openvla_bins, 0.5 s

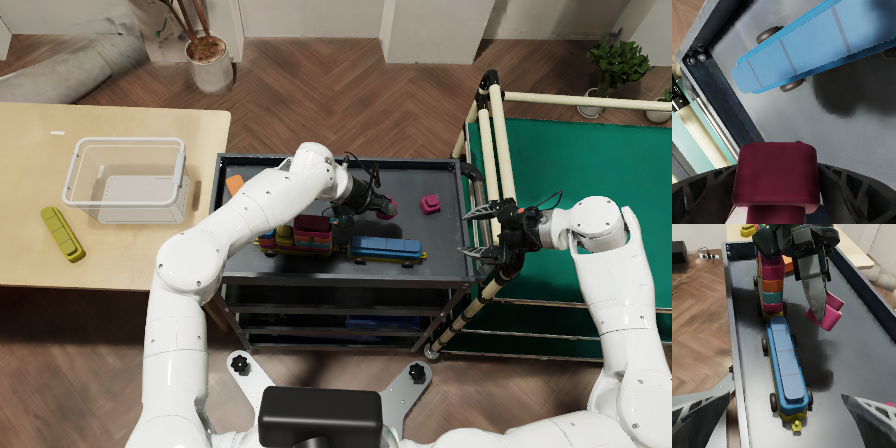R 276 23 1010, -77 7 63, 25 -88 41, 67. L 116 -35 1125, 66 28 70, -68 -18 71, 42. Camera 1199, 3 -45 -89

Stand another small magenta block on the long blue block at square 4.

128 128 128 128 128 128 229 154 150 125 173 154 183 0
